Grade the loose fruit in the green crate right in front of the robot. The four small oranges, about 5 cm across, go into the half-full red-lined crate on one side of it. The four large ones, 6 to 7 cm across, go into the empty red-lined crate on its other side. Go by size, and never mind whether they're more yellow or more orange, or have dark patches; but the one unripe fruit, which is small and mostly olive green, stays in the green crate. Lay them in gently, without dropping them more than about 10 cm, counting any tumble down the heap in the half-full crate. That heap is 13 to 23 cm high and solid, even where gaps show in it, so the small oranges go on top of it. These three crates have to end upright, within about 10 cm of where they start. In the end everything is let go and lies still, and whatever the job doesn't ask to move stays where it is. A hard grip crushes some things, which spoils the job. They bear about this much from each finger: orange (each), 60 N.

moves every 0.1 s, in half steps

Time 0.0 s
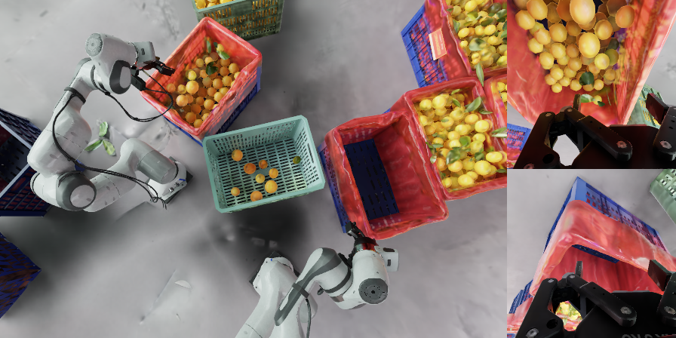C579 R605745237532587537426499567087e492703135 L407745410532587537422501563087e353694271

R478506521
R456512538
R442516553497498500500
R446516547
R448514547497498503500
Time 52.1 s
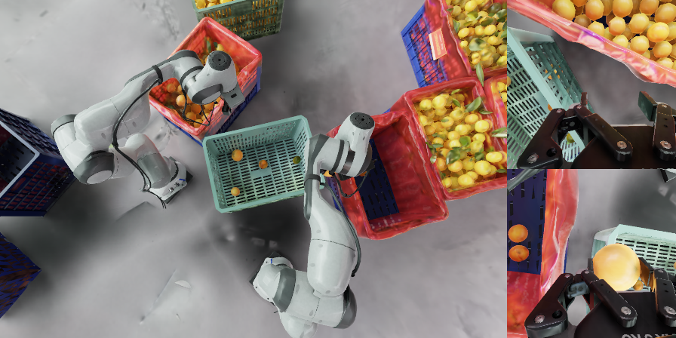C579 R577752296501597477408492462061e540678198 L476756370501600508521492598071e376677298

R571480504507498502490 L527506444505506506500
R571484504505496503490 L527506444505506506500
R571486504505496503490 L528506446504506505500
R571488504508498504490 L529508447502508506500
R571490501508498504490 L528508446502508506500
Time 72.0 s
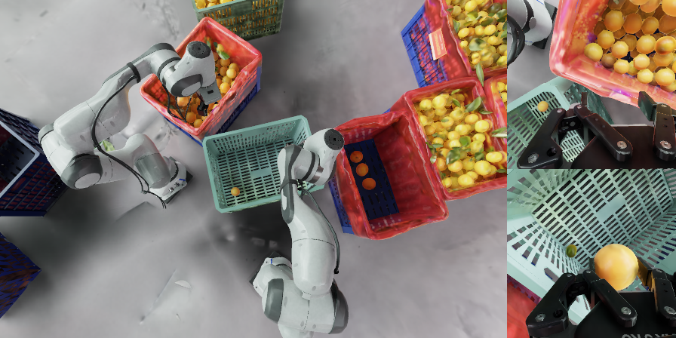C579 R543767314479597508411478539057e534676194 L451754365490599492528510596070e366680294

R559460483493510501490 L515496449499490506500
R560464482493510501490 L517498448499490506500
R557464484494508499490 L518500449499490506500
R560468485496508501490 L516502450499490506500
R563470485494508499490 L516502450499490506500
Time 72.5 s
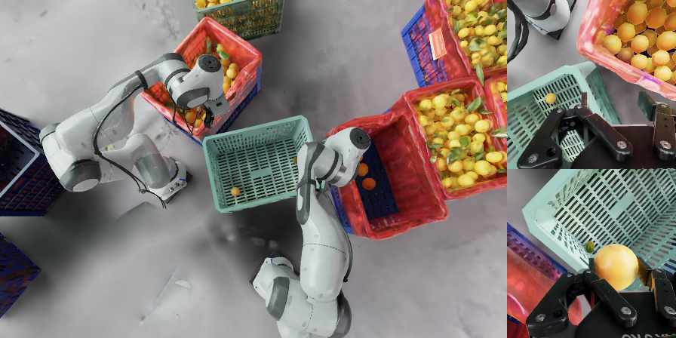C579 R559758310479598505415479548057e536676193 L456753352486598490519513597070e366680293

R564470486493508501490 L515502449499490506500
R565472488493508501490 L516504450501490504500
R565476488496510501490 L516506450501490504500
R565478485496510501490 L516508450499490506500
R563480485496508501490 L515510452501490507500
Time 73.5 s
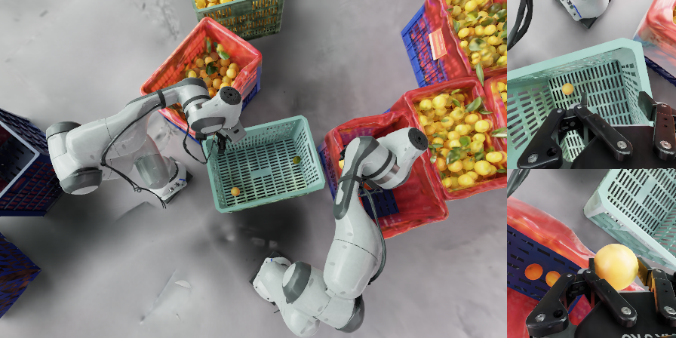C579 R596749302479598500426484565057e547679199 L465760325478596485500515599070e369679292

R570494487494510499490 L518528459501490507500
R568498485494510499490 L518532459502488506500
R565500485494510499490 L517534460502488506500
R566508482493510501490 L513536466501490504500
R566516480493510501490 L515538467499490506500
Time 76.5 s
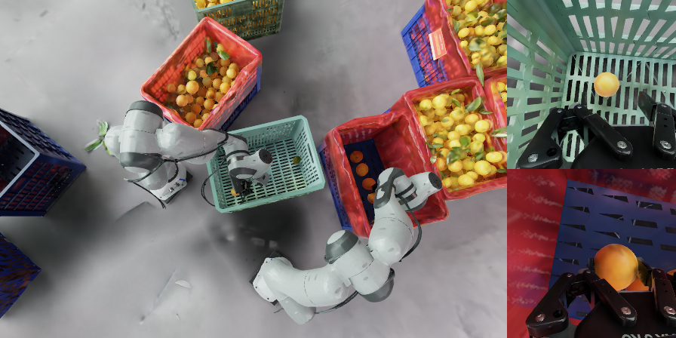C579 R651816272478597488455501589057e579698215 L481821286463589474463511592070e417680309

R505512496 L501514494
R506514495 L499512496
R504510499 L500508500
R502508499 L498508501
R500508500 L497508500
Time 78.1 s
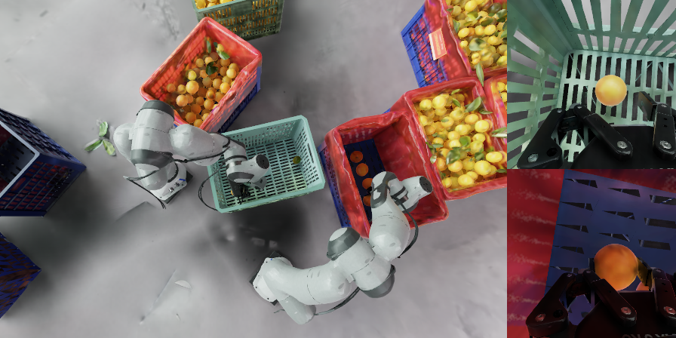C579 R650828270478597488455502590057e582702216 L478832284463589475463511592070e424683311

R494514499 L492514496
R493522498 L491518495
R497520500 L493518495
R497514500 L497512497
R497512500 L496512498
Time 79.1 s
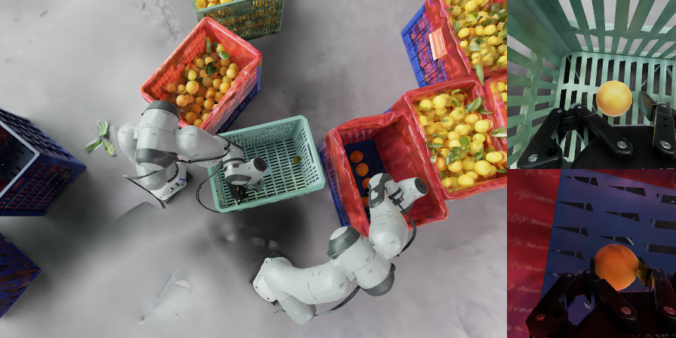C579 R649833269478597488456502590057e583703217 L476837282463590475464511592070e427685311

R498506501
R498506501
R498506501
R498506501
R498506501
R498504501500500500521 L500500500500498500460
R498504501500500500521 L500500500500498500460
R498504501500500500521 L500500500500500500460
R498502501500500500515 L499500498500500500460
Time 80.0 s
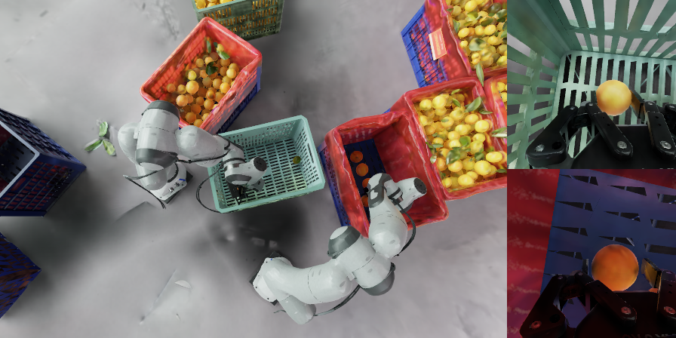C579 R649834269478597488455501589076e583703218 L476837282463590475463510592046e427685311

R500498500500500500506 L499500498500500500460
L499500498500500500460
L499500498500500500460
L499500498500500500460
L499500498500500500460
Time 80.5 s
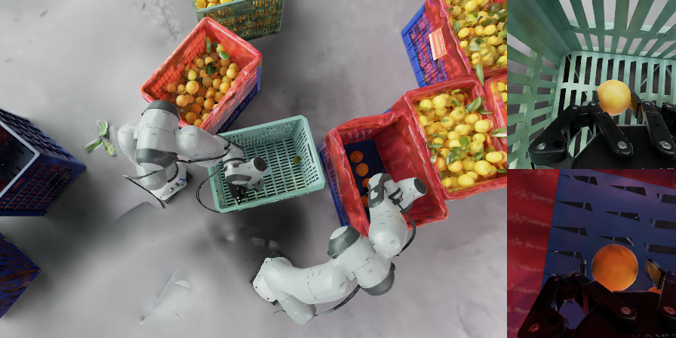C579 R649834269478597488455501589079e583703217 L476837282463590475463510592043e427685311

R505472503 L512468508
R511444507 L524436517
R511414507 L532398533500500497490
R507408502 L527388540
R503408500 L507390546501502494490
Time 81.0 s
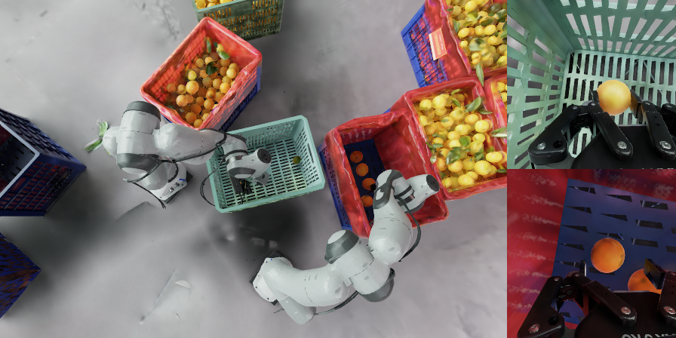C579 R651816271478597488455501589079e579698214 L481817289465591476464511593043e413679307

R503406500 L492392548502504493490
R500406500 L473396553502502490490
R502408499 L463398556501502492490
R500408497 L460402559501502492490
R500408497 L459404557501502492490
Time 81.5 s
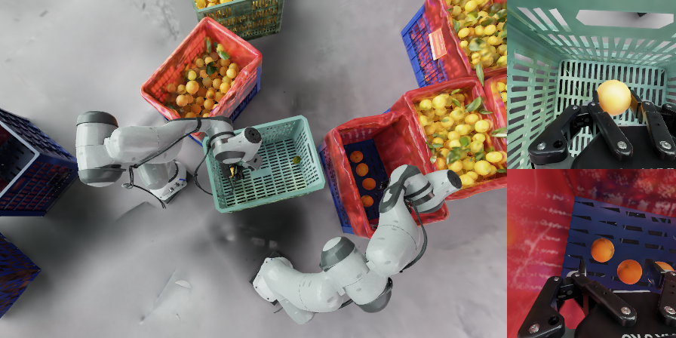C579 R651791271478597488455501589079e573692210 L475791302472594478467512593043e386676297

R500408497 L459404557502504490490
R502408499 L457404561502504490490
R502408499 L458404565504502489490
R502406499 L459406567504502489490
R502406499 L456414575504504489490
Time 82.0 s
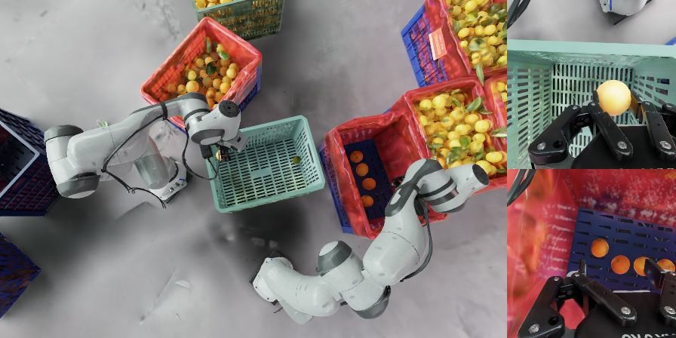C579 R650769271478597488455501589079e570689207 L465768316481596481470513595043e367681289

R503406497 L453422582502504490490
R503440497 L458444575502502493490
R504474499 L465460565502502493490
R503498500 L470468555503502495490
R504498502 L467470561502502493490
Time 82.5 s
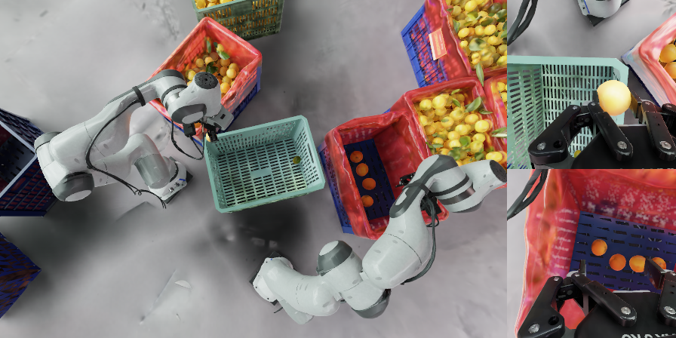C579 R650756271478597488455501589079e570689207 L456755333488598483474514595043e359684287

R503494500 L464472563502502496490
L464478563502502496490
R503504497 L464482563503502495490
R503504497 L462486564502502493490
R503502497 L461490566502502493490
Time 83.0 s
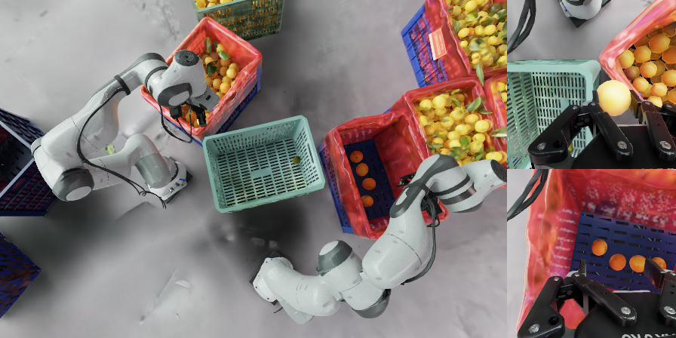C579 R651755271478597488455501589079e570689208 L446749350494599484477514596043e357685286

L465502568502502493490
L468510568505502493490
L469516567502500493490
L472528564502500493490
L477538563503502495490
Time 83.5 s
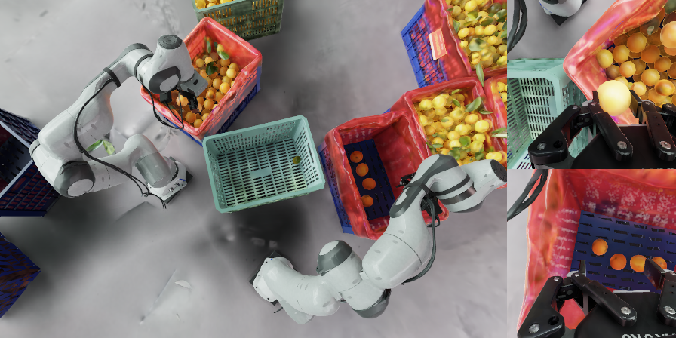C579 R651755271478597488455501589079e570689208 L439752364500599485479515597043e357685287

L481546559503502495490
L486550553503502495490
L487552550503502495490
L491556546503500495490
L494560543
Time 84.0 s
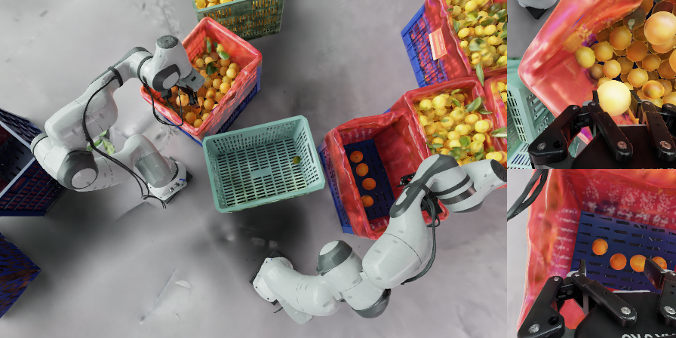C579 R651755271478597488455501589079e570689208 L436767378506599487481514597043e360683292

L496562542503502497490
L499564540
L501564533502500496490
L502566527
L505568522
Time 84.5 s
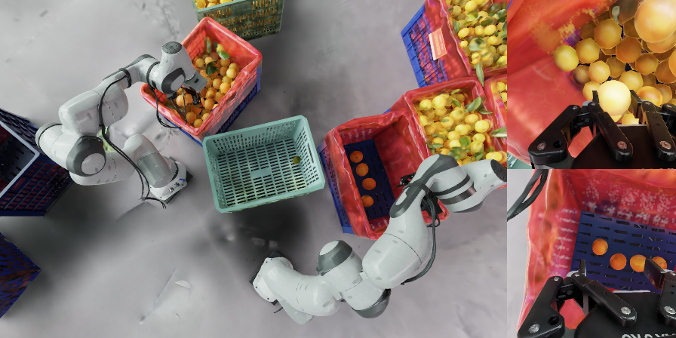C579 R651755271478597488455501589079e570689208 L436782385508599488482513597043e366679299

L505566512
L505558503
L504548499
L501538502
L501528504
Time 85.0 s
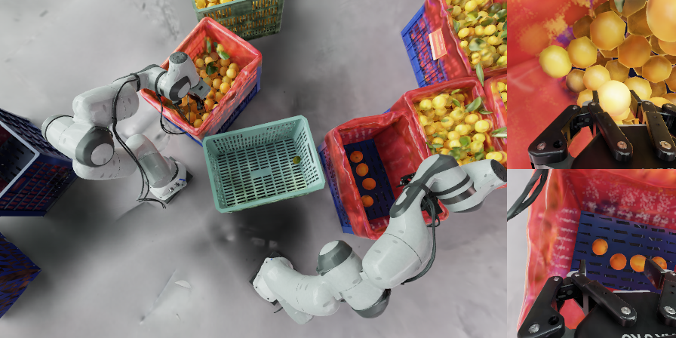C579 R651755271478597488455501589079e570689208 L437798385508599488482513597043e372677305

L503522503
L501518502
L500518503
L500516503
L503514503
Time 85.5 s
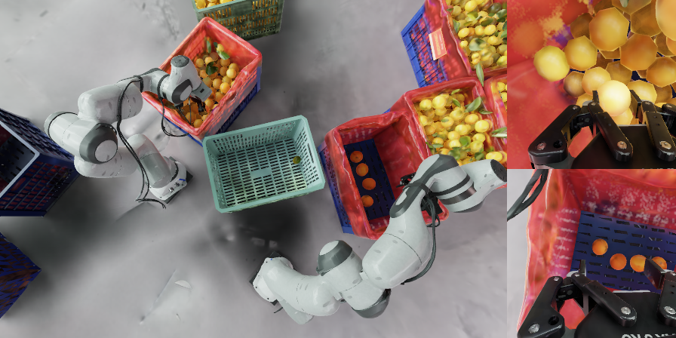C579 R651755271478597488455502589079e570689208 L438802384508599488482513597043e374677307

L501514502
L500514503
L498508504
L499502506
L499498506
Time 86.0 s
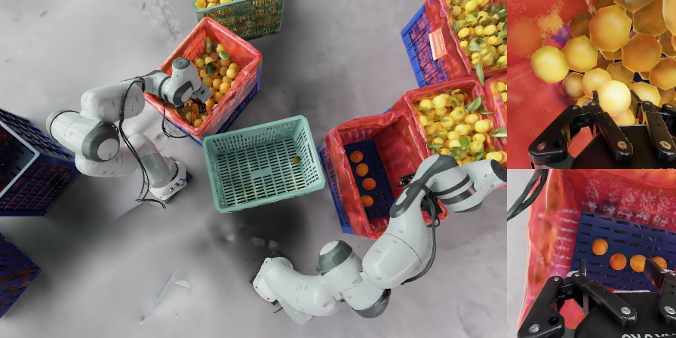C579 R651755271478597488455502589079e570689208 L438804384508599488482513597043e375677308

L501498504
hold
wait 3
L498500501500500500521
L498500501500500500521
L500500500500500500521
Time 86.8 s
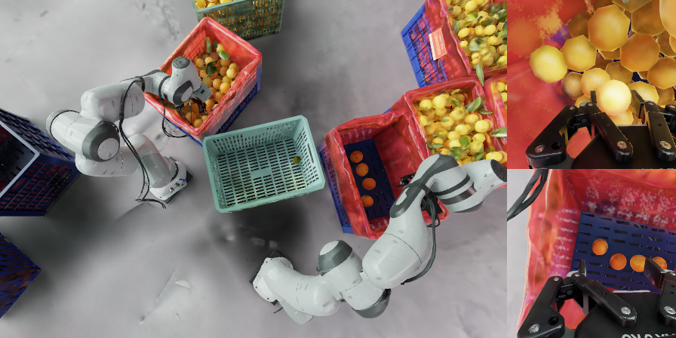C579 R651755271478597488455502589079e570689208 L438804385508599488482513597053e375677308

L500500500500500500515
L500500500500500500506
hold
hold
L497464503
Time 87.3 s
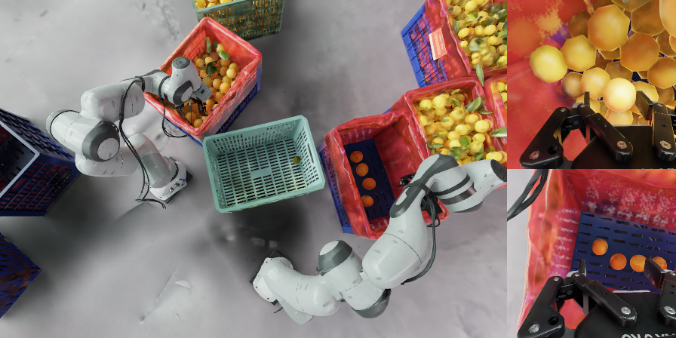C579 R651755271478597488455502589079e570689208 L438804385508599488482513597064e374677308

L495428507
L492388506
L491382502
L496382498
L496382498
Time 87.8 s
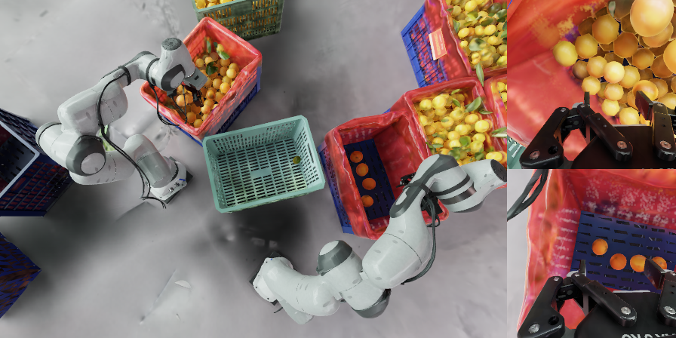C579 R651755271478597488455502589079e570689208 L438776386509599488482513598064e365680299

L496380498
L496382498
L497420497
L499456498
L500492497
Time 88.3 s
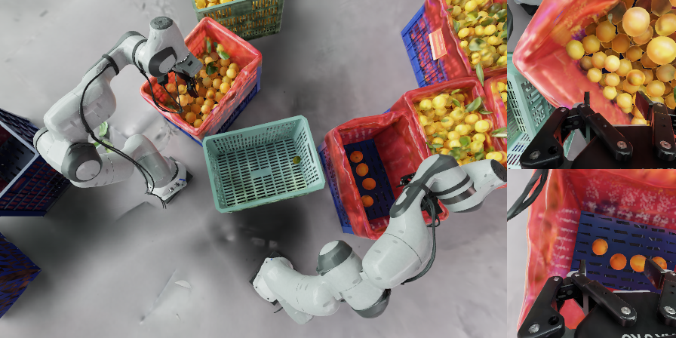C579 R651755271478597488455502589079e570689208 L437755386508599488482513598064e363681296

hold
hold
hold
hold
hold
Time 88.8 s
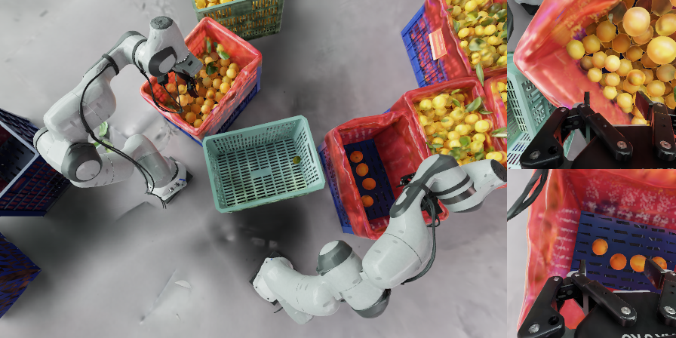C579 R651755271478597488455502589079e570689208 L437755386508599488482513597064e363681296

hold
hold
hold
hold
hold
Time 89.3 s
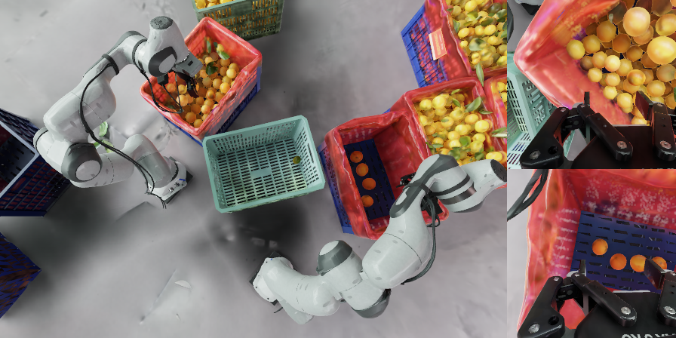C579 R651755271478597488455502589079e570689208 L437755386508599488482513597064e363681296

hold
hold
hold
hold
hold
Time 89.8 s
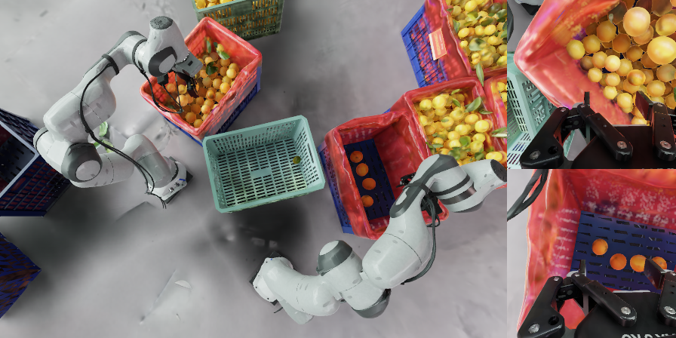C579 R651755271478597488455502589079e570689208 L437755386508599488482513597064e363681296

done
